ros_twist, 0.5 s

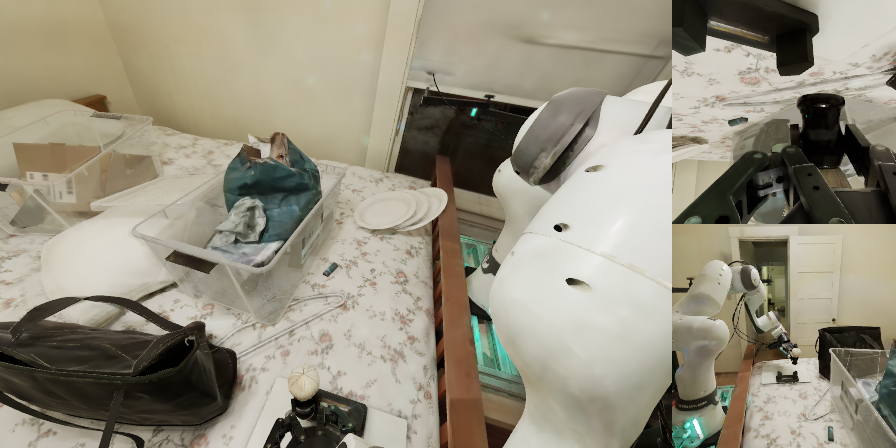R 398 415 136, 38 -69 -62, 88 47 1, 37. Camera 341 569 692, 16 -75 -64, -96 -26 7

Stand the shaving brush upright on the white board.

twist: {linear: {x: 0.003, y: 0.043, z: -0.090}, angular: {x: -0.08, y: -0.03, z: 0.02}}
gripper: {position: 0.000}
